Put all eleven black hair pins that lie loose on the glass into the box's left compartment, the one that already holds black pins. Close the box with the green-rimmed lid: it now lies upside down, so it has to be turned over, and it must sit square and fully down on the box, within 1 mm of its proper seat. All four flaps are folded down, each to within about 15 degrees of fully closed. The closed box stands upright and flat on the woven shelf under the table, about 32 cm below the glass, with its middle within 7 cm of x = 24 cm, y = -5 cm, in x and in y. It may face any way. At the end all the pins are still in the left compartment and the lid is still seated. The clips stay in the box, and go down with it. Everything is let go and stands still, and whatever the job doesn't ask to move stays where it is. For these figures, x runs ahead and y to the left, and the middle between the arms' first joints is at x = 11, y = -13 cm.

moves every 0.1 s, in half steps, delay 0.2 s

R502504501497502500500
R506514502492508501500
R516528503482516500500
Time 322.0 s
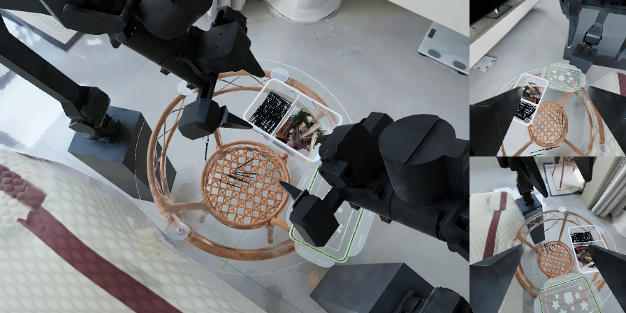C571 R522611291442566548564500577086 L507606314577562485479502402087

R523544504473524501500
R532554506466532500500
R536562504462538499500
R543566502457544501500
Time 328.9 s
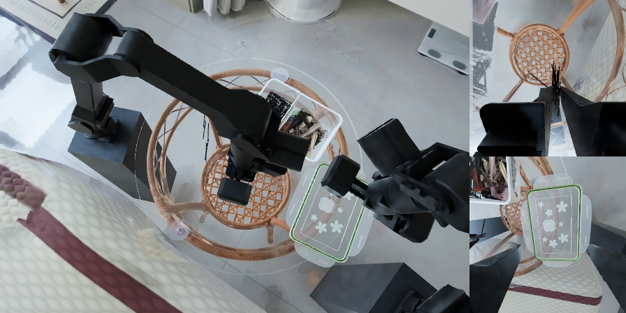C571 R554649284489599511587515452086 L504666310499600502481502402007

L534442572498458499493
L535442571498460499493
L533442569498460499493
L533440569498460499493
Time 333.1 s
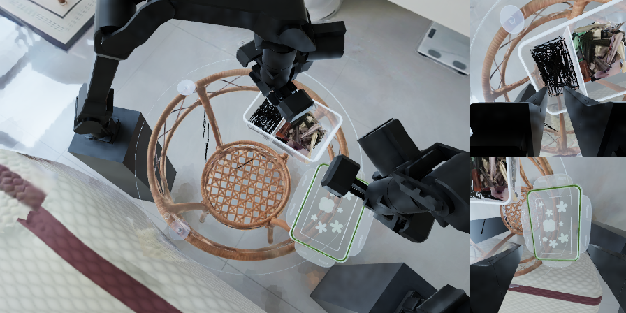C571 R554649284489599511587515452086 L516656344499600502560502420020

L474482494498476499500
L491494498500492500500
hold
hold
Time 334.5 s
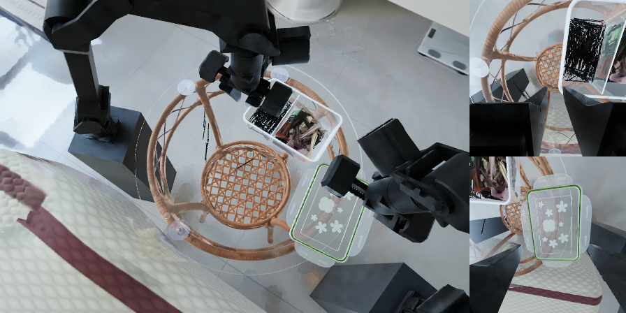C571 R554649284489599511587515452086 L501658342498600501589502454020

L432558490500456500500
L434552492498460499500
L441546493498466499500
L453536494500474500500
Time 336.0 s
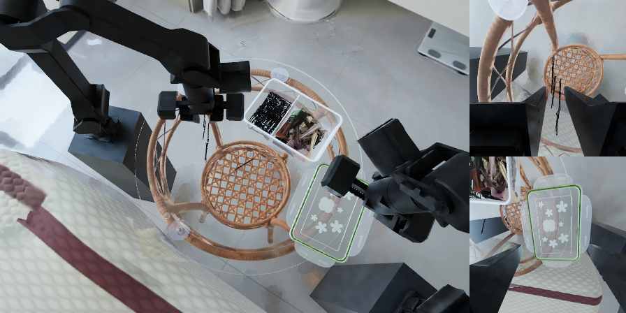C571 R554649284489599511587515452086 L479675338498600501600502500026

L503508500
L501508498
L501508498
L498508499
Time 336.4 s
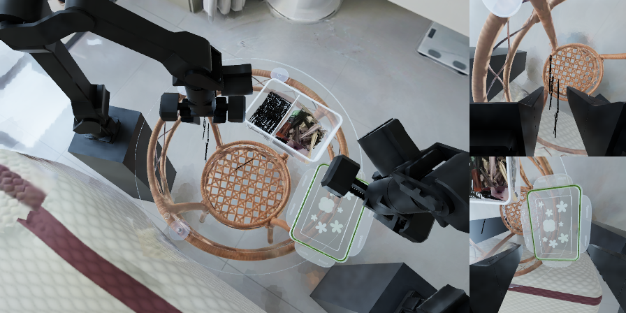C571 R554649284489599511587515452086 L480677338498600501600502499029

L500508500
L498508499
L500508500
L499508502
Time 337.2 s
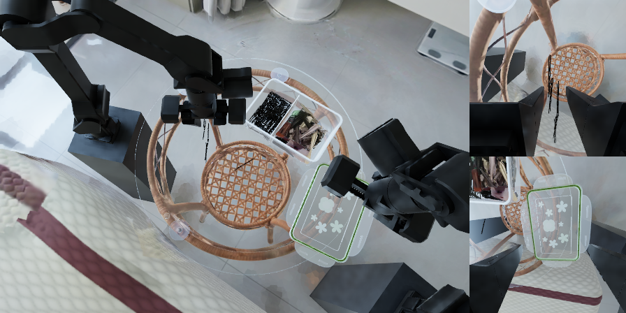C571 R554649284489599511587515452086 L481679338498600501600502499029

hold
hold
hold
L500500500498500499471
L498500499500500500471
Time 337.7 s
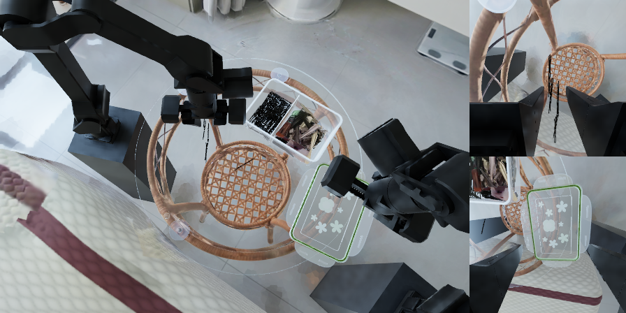C571 R554649284489599511587515452086 L481679338498600501600502499029

L498500499500500500486
hold
hold
hold
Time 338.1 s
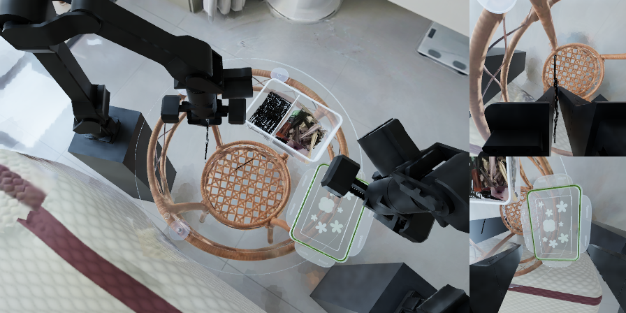C571 R554649284489599511587515452086 L481679338498600501600502499003

L500488500
L500478500
L525446505500502500497
L551420511500506500497
L577414514500508497497
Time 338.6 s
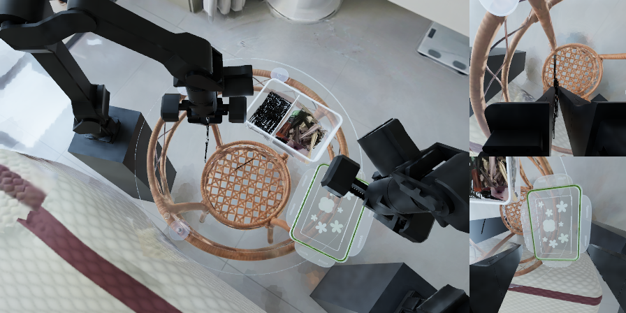C571 R554649284489599511587515452086 L482676338498600501600502499003

L584426515501508498497
L589430515501508498497
L588430516500508500497
L588430516500508500497
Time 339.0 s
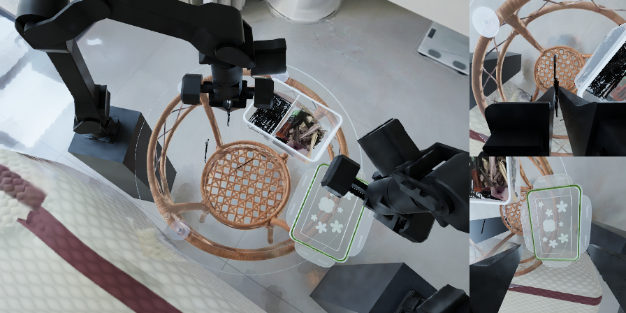C571 R554649284489599511587515452086 L499659341499600501600501494003

L588430516500508500497
L552456510
L516484503
hold
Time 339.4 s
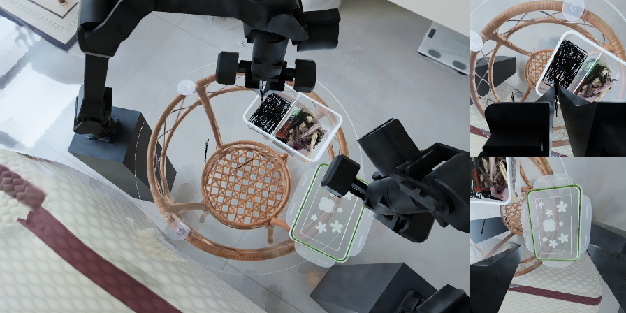C571 R554649284489599511587515452086 L514648343499600501599502489003

hold
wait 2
L512524502
L532580506
L540628508
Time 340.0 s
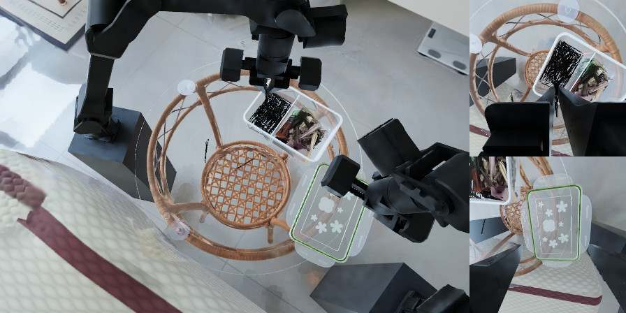C571 R554649284489599511587515452086 L515649344498600501599502488003

L530616504
L513556503
L504510501
hold
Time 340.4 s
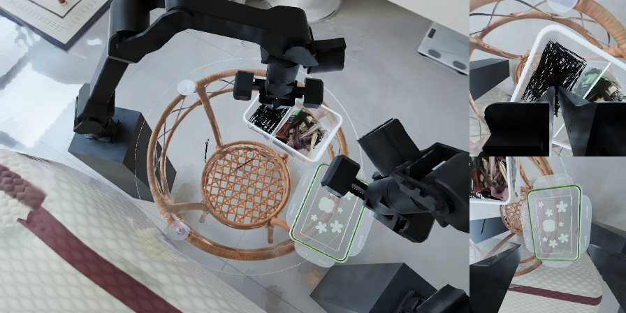C571 R554649284489599511587515452086 L521669345498600501599502489003

hold
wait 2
L500500500501500498514
L499500502500500500513
L500500500500500500512
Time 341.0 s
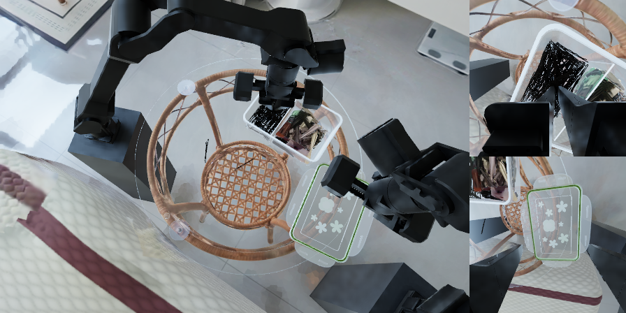C571 R554649284489599511587515452086 L521669345498600501599502489004

hold
hold
hold
hold
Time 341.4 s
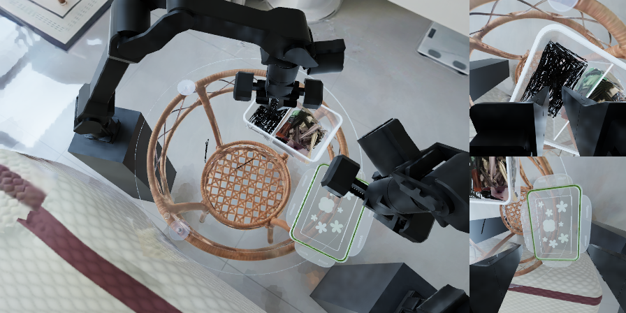C571 R554649284489599511587515452086 L521669345498600501599502489017

L498482499
L497460500
L484440492500496500500
L470434483498494499500
L459436474498492499500
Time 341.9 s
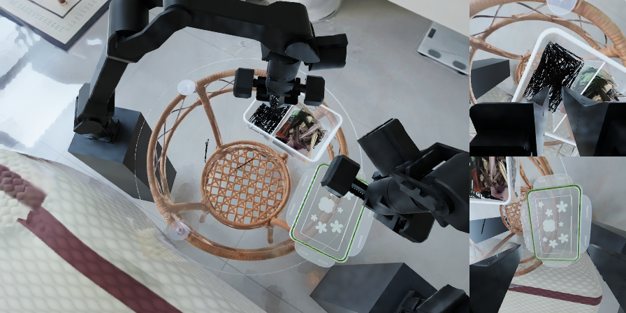C571 R554649284489599511587515452086 L519662344498600501599502489017

L453442472500492500500
L470468483
L491490495
hold
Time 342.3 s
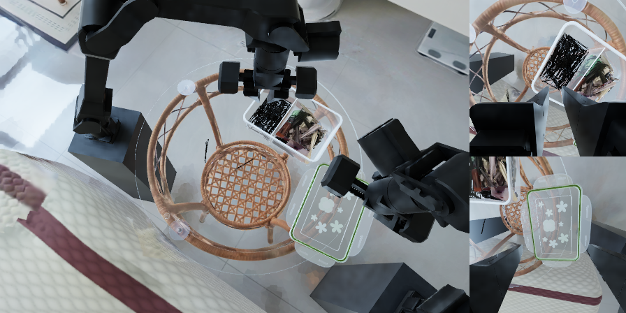C571 R554649284489599511587515452086 L512651339498600501600502494017

hold
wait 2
L497502497
L489512485
L478524474
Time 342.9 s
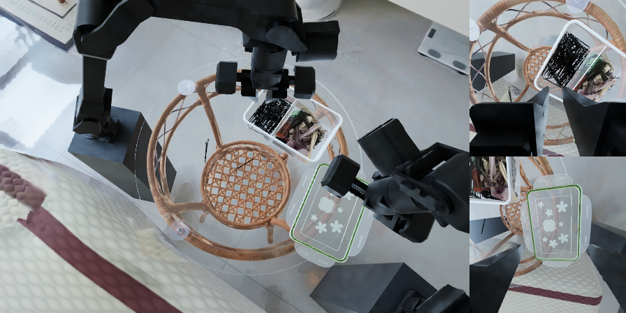C571 R554649284489599511587515452086 L512651340498600501600502494017

L467536465
L456544456
L445552454
L435556453
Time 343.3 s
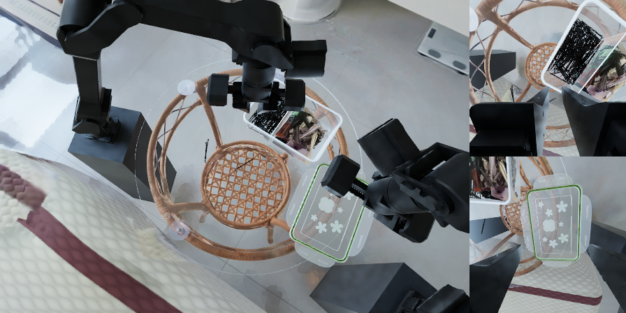C571 R554649284489599511587515452086 L507656334498600501600502494017

L431556458497498500500
L427556463
L429554469
L437546476
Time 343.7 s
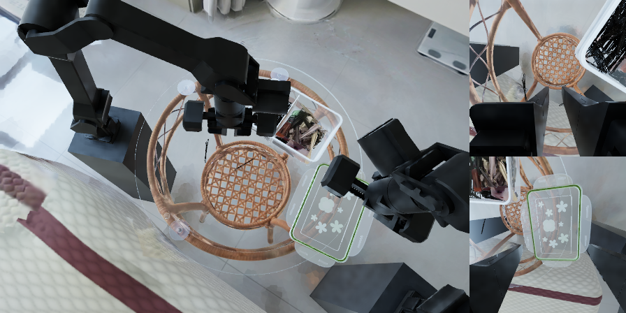C571 R554649284489599511587515452086 L494667325498600501600502494017

L450534485
L469520490
L487508497
hold
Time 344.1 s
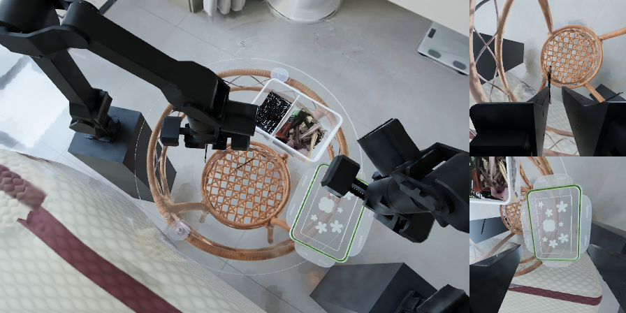C571 R554649284489599511587515452086 L482675321498600501600502494017

hold
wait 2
L498504499
L498508499
L498510499
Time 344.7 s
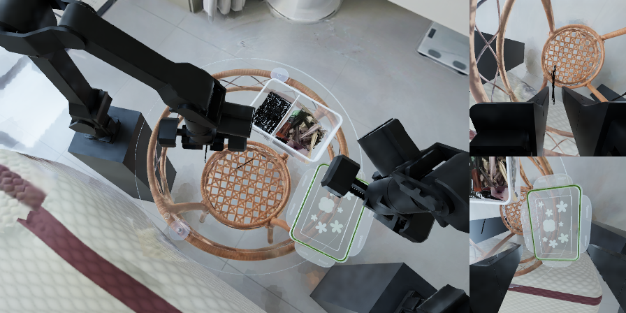C571 R554649284489599511587515452086 L481675321499600501600501495017

L500508500
L499508502
L499508502
L500508500
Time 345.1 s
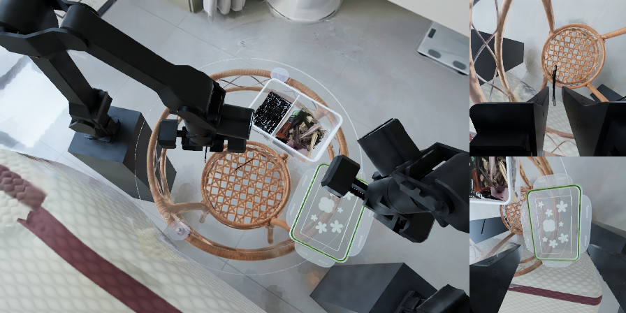C571 R554649284489599511587515452086 L481677321499600501600501495017

L500508500
L500506500
L500508500
L500506500
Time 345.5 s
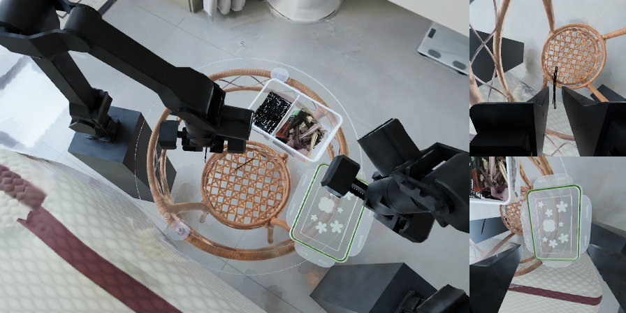C571 R554649284489599511587515452086 L481678321499600501600501495017

L500508500
L500508500
L500500500
L500500500
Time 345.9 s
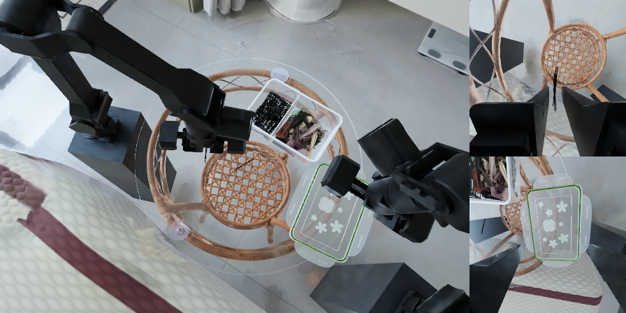C571 R554649284489599511587515452086 L481679321499600501600501495017

L503498500
L500498500
hold
L500498500
hold
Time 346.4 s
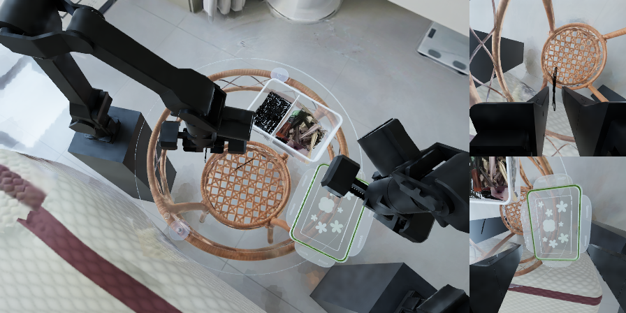C571 R554649284489599511587515452086 L481679321499600501600501495017

L500500500498500499483
L502498501500500497483
hold
hold
hold
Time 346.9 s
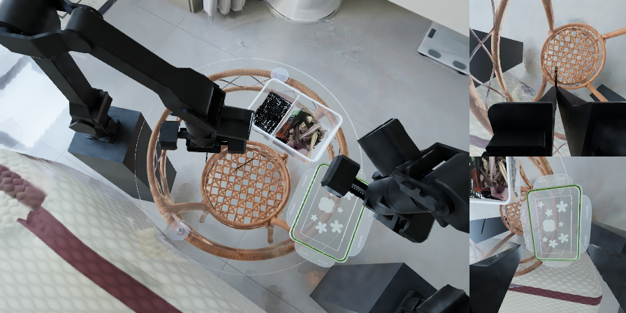C571 R554649284489599511587515452086 L481679321500600500600500495000

hold
L500488500
L500478500
L517450511
L532428521
L547422528
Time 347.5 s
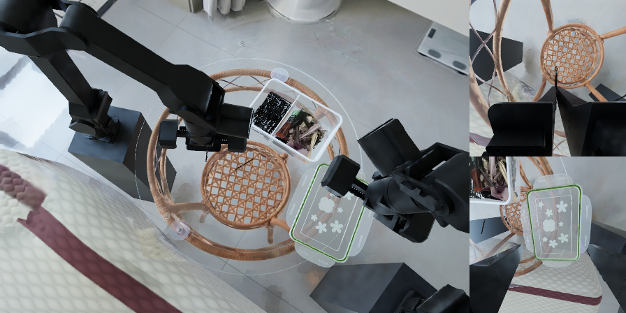C571 R554649284489599511587515452086 L482675321500600500600500495000

L548428530
L557436535
L560442540
L563444540
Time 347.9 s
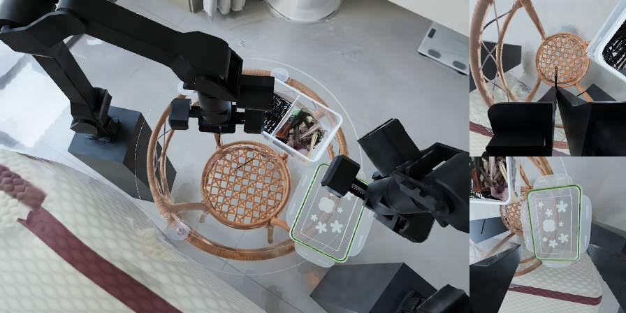C571 R554649284489599511587515452086 L491661327500600501600500495000

L562444541
L538466524
L512490507
hold
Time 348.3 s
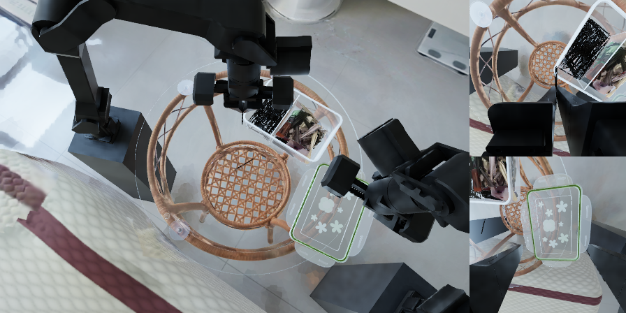C571 R554649284489599511587515452086 L503651334500600500600500495000

hold
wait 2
L512508505
L539532519
L569560536502500501500
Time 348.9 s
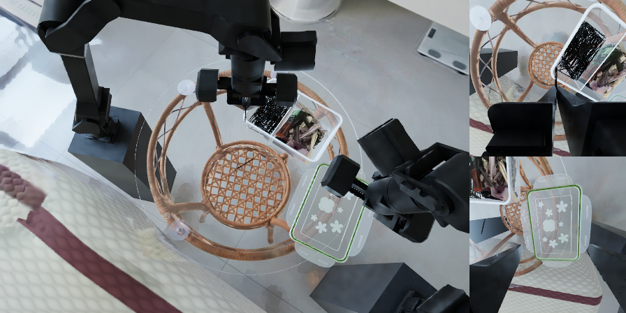C571 R554649284489599511587515452086 L504650335499600500600501495000

L582580548
L574580546
L549558535
L520526517
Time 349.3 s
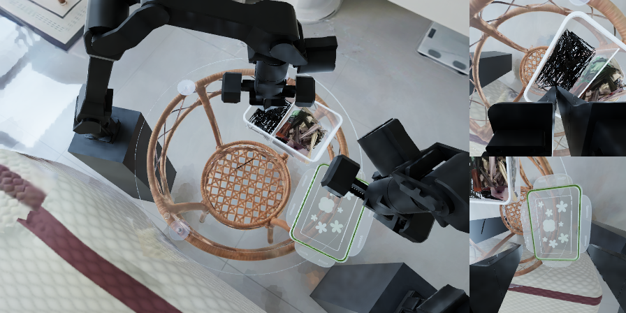C571 R554649284489599511587515452086 L518665343498600500600502495000

L506504502
hold
hold
hold
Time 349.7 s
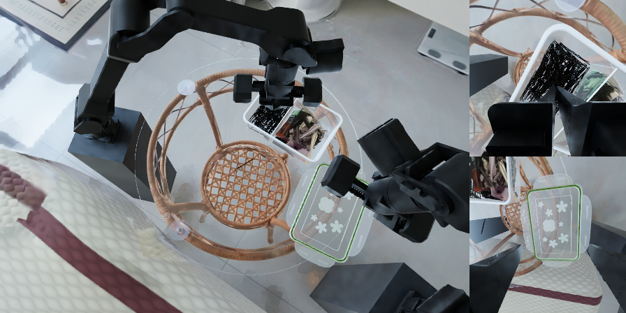C571 R554649284489599511587515452086 L520669345498600500600502495000

hold
L502498501501500498514
L502498501501500498513
L500500500500500500511
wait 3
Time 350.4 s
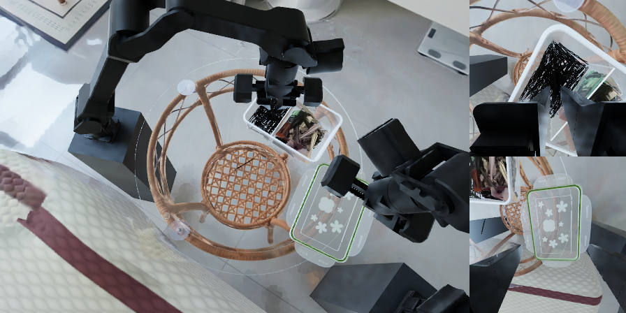C571 R554649284489599511587515452086 L520669345499600500600501495013

hold
L499480502
L497462500
L493446486501516498500
L483444470502534501500
L479452459500542500500
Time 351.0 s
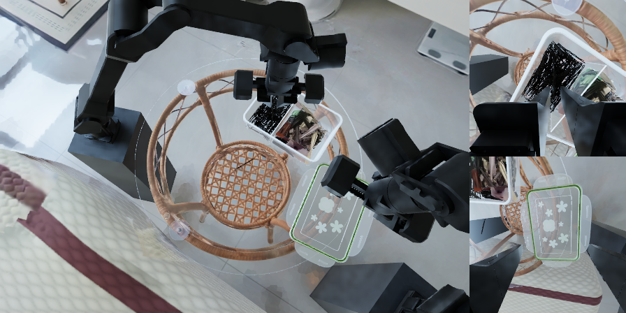C571 R554649284489599511587515452086 L520664345499600500600501494013

L476460457501542498500
L476464454501540498500
L476464454502542501500
L485478472502526501500
